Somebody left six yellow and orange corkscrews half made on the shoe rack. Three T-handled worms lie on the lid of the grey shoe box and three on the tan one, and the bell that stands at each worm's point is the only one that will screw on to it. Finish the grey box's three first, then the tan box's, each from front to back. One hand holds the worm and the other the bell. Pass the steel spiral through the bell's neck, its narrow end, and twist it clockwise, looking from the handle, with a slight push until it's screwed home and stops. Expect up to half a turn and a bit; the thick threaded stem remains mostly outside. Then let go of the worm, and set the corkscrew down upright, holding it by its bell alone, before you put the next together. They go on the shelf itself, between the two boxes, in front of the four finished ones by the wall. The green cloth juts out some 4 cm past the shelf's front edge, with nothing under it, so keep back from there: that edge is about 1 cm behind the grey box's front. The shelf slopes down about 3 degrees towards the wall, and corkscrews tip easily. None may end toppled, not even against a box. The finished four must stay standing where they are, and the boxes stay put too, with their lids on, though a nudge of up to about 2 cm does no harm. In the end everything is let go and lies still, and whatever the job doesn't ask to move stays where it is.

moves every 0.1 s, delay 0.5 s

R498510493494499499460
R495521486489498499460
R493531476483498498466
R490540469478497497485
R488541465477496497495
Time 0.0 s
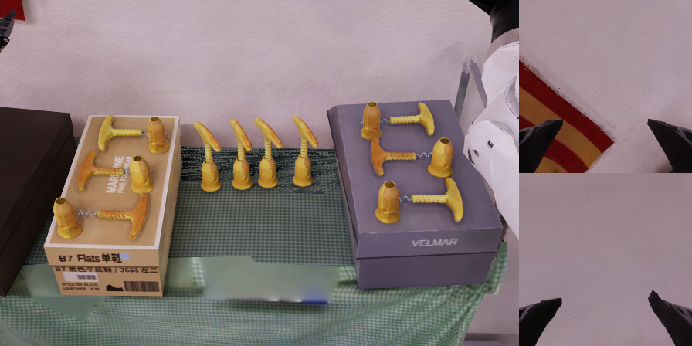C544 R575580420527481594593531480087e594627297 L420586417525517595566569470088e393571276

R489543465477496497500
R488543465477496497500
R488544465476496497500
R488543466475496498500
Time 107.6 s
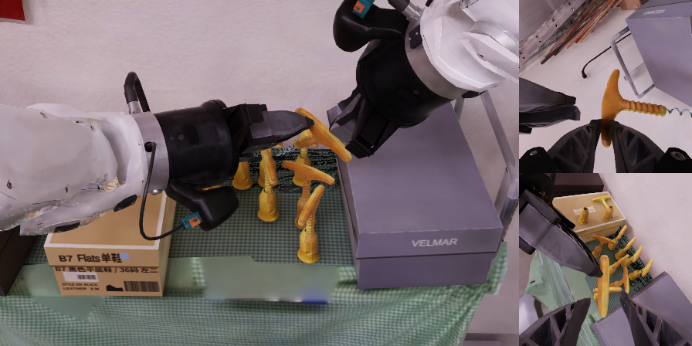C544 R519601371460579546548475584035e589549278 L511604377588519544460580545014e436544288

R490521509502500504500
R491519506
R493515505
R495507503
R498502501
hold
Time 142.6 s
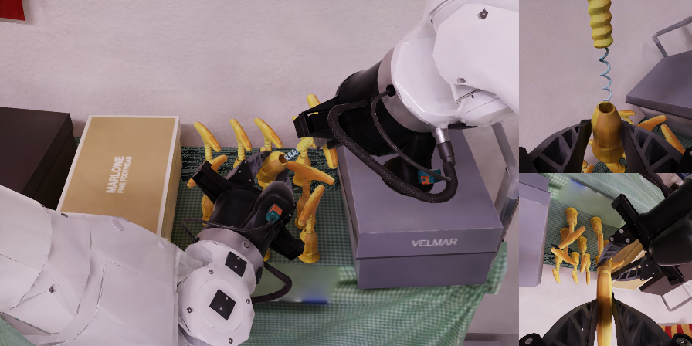C544 R514608375461578549411482457012e587549280 L503631390532511594573560468029e439562307

hold
hold
hold
hold
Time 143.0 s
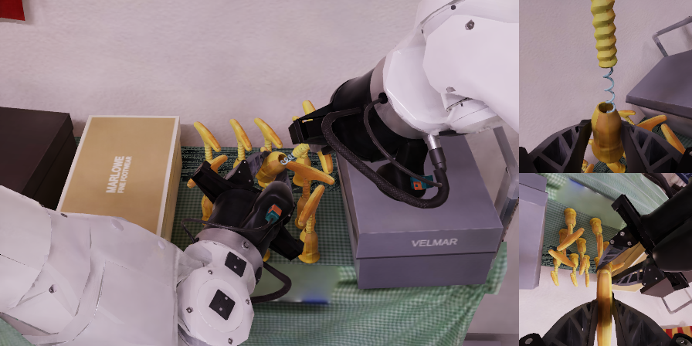C544 R513610376460578549412482457012e587550282 L503631390532511594573560468029e439562307

R498504503
R496508505500501500490
R495512506501500501490
R495514507502500503490
R497513504502499504490
R499510502501499503490
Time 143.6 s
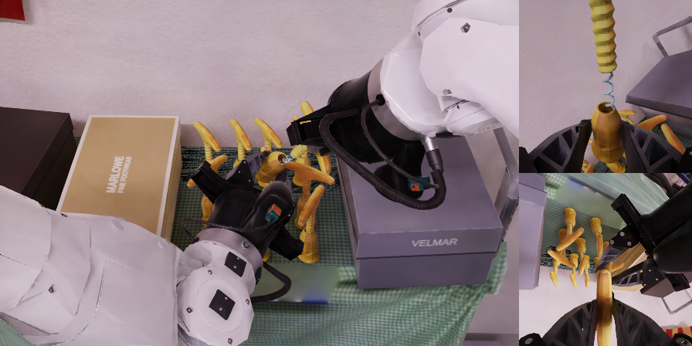C544 R512611376461578549411482457012e586550283 L503631390532511594573560468029e439562307

R499507503
R498507503
R498505502498504503490
R498504502495509506490
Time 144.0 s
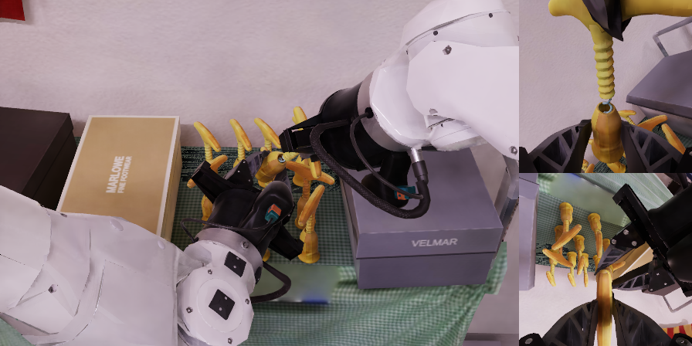C544 R510616379458575551412480456012e586552285 L503631390532511594573560469029e439562307

R499503501493511508490
R499502501493512508490
R499502501492513508490 L502499500
R499502501492513508490 L502499500
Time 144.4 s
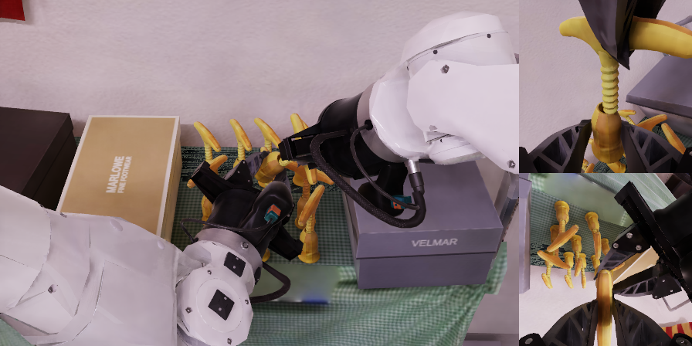C544 R509618380456574551412477459012e586553286 L503631390532511594573560468029e439562307

R499501501493513508490
R500501501492513508490
R500501500492513508490
R499501500492513507490
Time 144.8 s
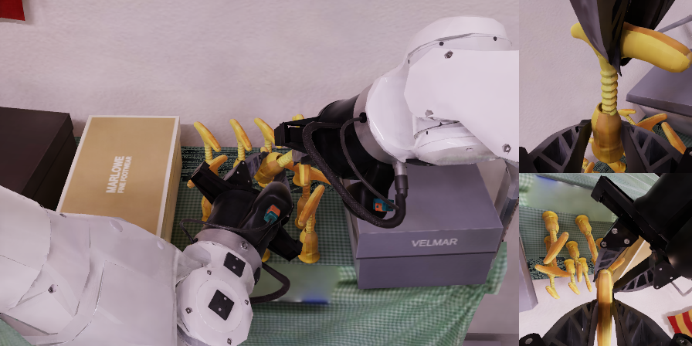C544 R509619380456574551410464476012e586554287 L503632390532511594573560468029e439562307

R499501500491515508490
R499500500489517510490
R499500500489518510490
R499500500489519510490
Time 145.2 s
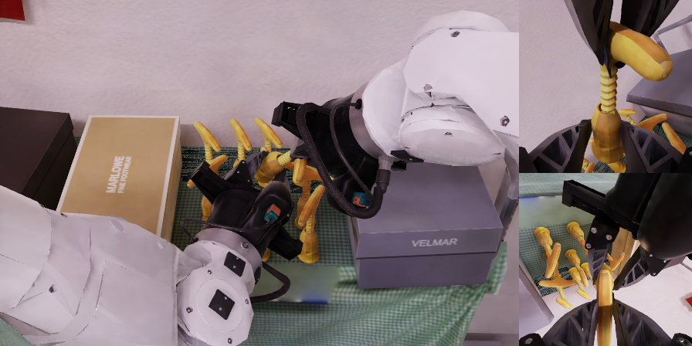C544 R509619380457575551413451499012e585554288 L503631390532511594573560468029e439562307

R499500500489519511490
R499500500489519511490
R499500500489519510490
R499500500490519510490
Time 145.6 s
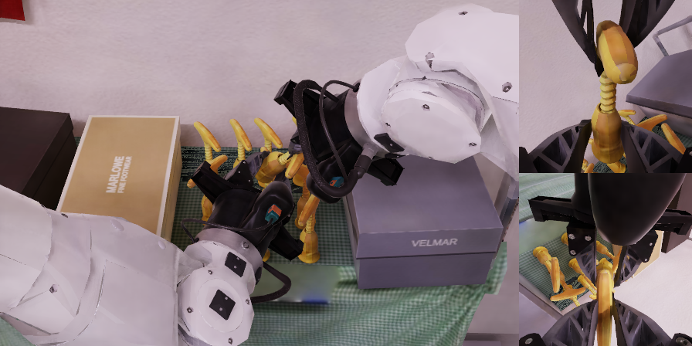C544 R509619380459576550426440531012e585554288 L503631390532511594573560468029e439562307

R499501500490519511490e504508506
R499501500490518512490e505510506
R499501500491516511490
R499501500493514509490
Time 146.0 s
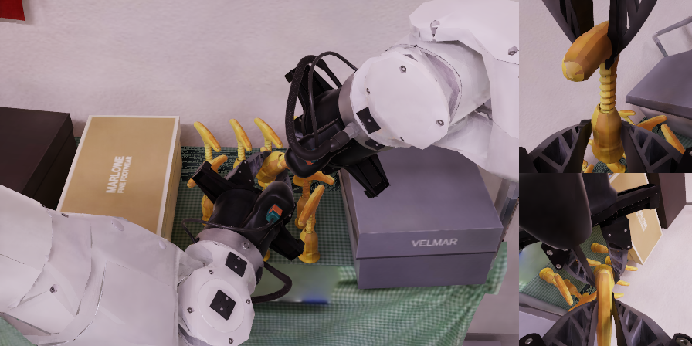C544 R509618380462578549450437560012e584555290 L503631390532511594573560468029e439562307

R499500500497507505490
hold
hold
hold
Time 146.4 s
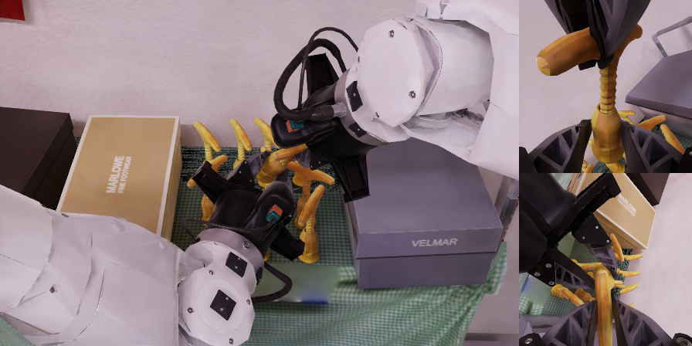C544 R509618380462579549476441577013e585557291 L503631390532511594573560468029e439562307

R500500500500500500524
R500500500500500500524
R500500500500500500518
hold
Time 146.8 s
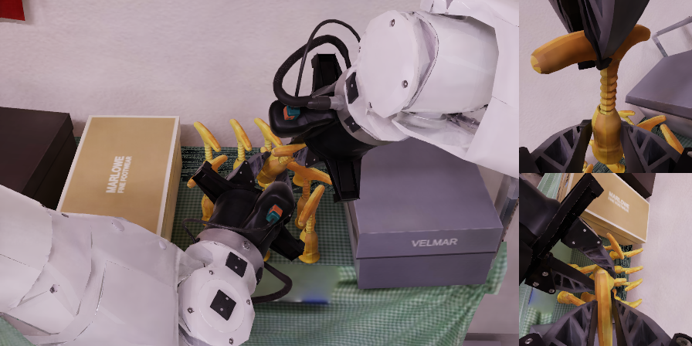C544 R509619380462579549487443581013e585558292 L503631390532511594573560468028e439562307

hold
hold
hold
R503494497 L496505502499497499490
R505488494 L492510505498495497490
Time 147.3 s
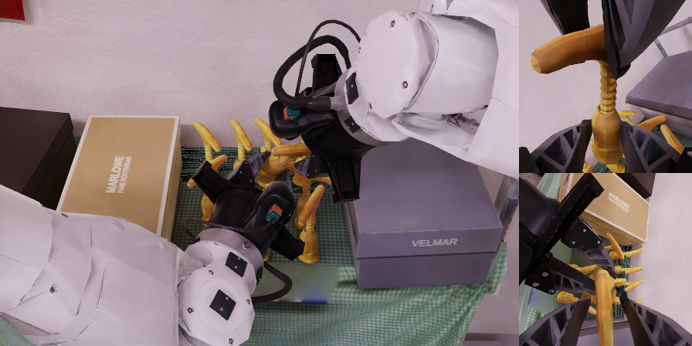C544 R509619380462578549487443581035e586558292 L503631390532511594573560468028e439562307

R509479489 L486515504494486489490
R512474484 L478517503491477482490
R514470483 L479518501490475480490
R514471483 L478517502489473479490
R510476487 L479518502489473478490
R507482491 L478519502490473478490
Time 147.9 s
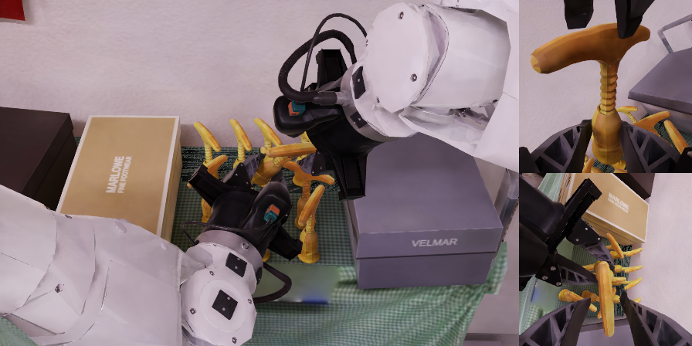C544 R511615378462579548487444581035e588556289 L499634392522512597581553475028e439565309

R504491495 L477529501491473480490e508517508
R502497498 L478536501491475482490e512517508
L488539501495485490490
L493539501499492495490
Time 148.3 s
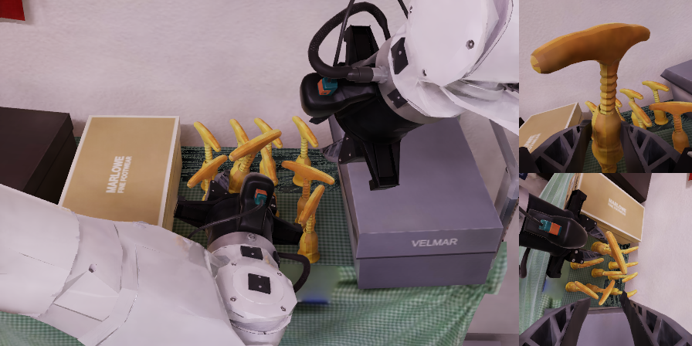C544 R516604371462579549487443581035e592554282 L489641393488526596597524505028e439573313

L495543498500496499490
L496541499e518517506
L498532499e517511504
L499521500
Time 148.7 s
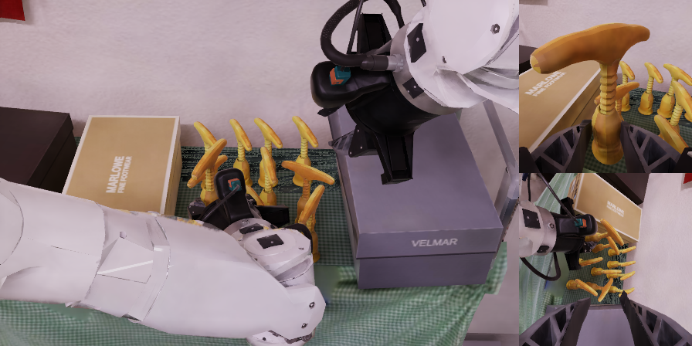C544 R517601370462578549487443581035e593553280 L480654394466542584593503536028e442581316

L500514499
L500511499
L500507500
L500506500
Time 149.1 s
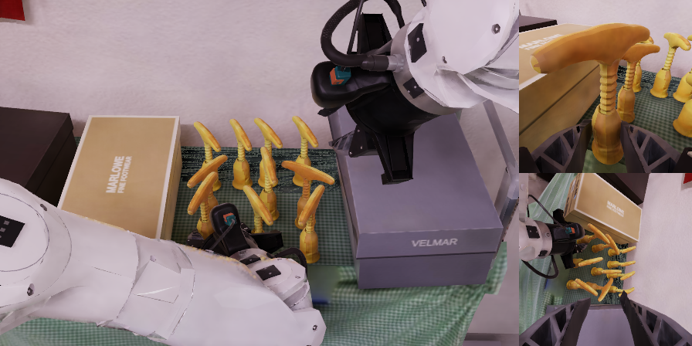C544 R517601370462578549487443581035e593553280 L479668393464543583592501540028e446588319

L500503500e507499500
Le506497500
hold
hold
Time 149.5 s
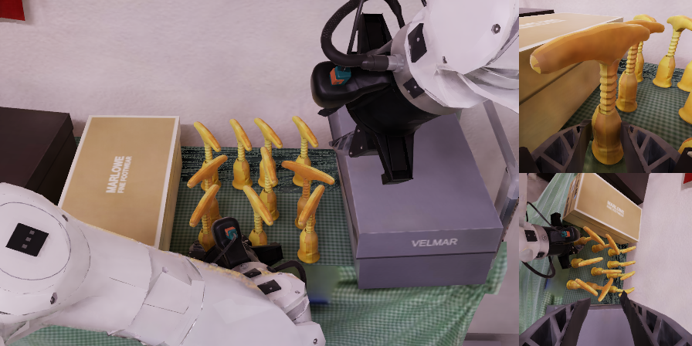C544 R517601370462578549487443581035e593553280 L478673393464542583592502539028e448591319

hold
L500500500501499500514
L500500500501499500513
L500501500500500500510
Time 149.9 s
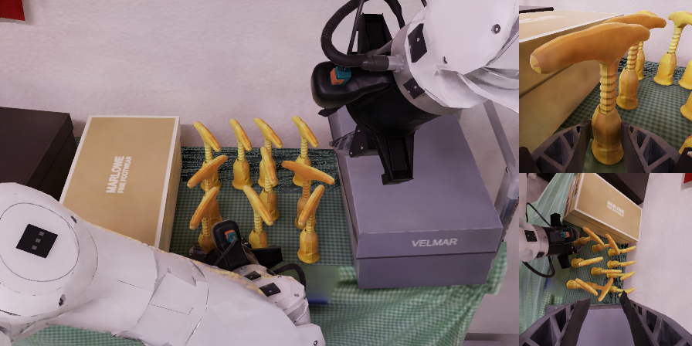C544 R517601370462578549487443581035e593553280 L478674393464542583592502539028e450591319

hold
hold
hold
hold
L503497494
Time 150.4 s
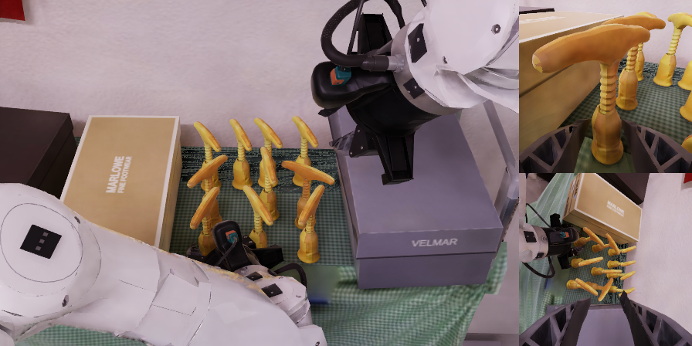C544 R517601370462578549487443581035e593553280 L479674393463542583592501540039e450591319

L505494489
L511489482
L513486476
L516484474
L516484474e516476494
L513487480e517477493
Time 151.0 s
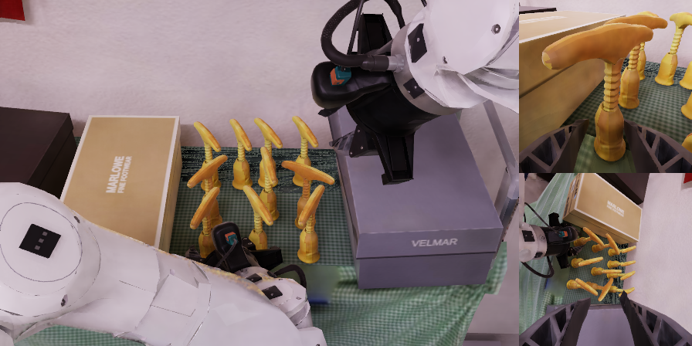C544 R517601370462578549487443581035e593553280 L479673391463542583592502540039e451589319

L511488487500503501500
L505493494
L503497498
L502499500
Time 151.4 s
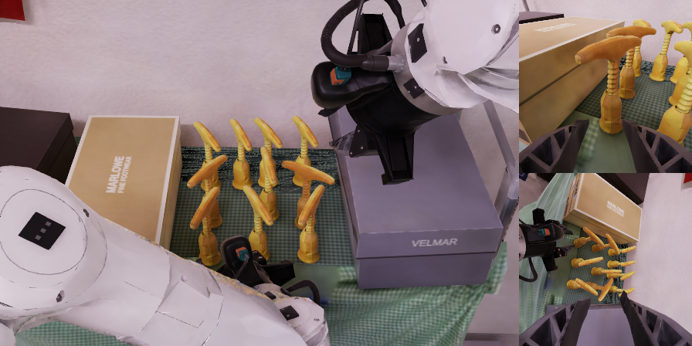C544 R517601370462578549487443581035e593553280 L482669382462542582591501541039e453584318

hold
hold
hold
hold
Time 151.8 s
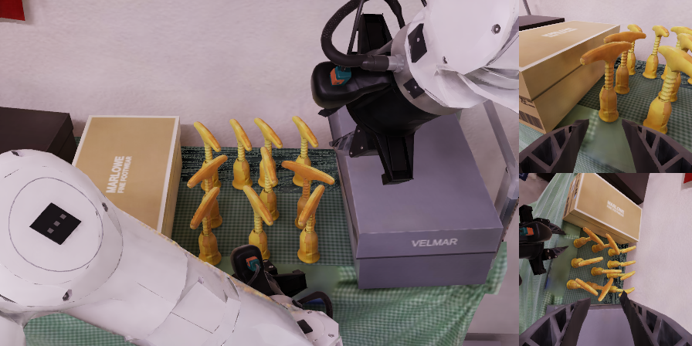C544 R517601370462578549487443581035e593553280 L485666377464542583592502539039e457579316

hold
hold
hold
hold
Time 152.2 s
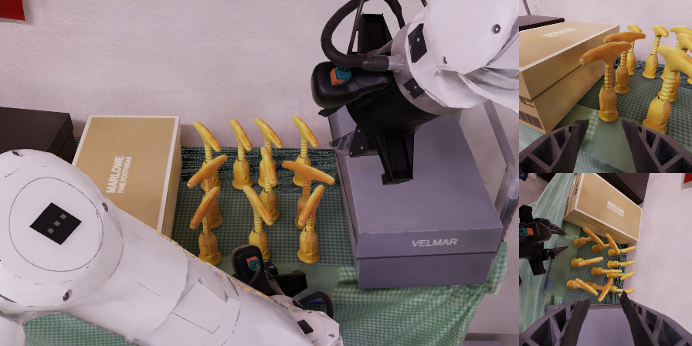C544 R517601370462578549487443581035e593553280 L485666377464543583592502539039e457579316

hold
hold
hold
hold
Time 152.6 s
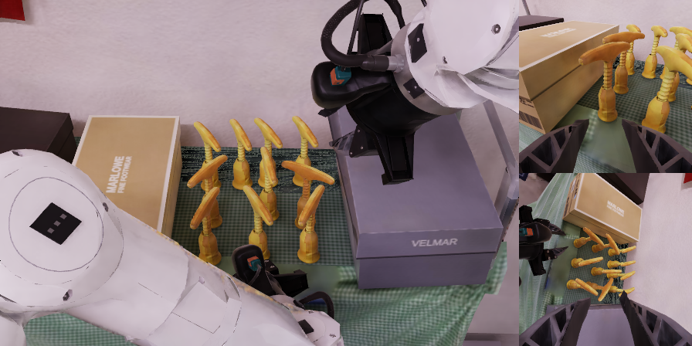C544 R517601370462578549487443581035e593553280 L486665377464543583592502539039e457579316

hold
hold
hold
hold
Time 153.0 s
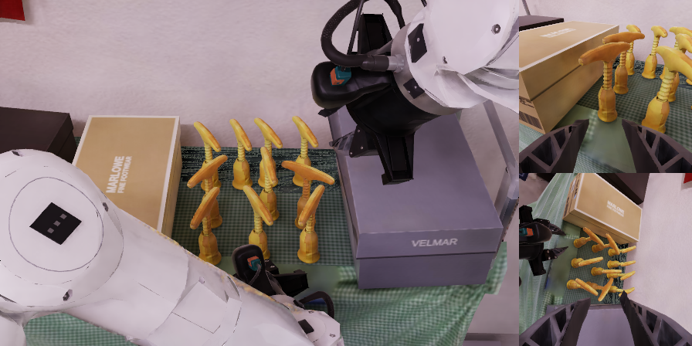C544 R517601370462578549487443581035e593553280 L486665377464543583592502539039e457579316

done
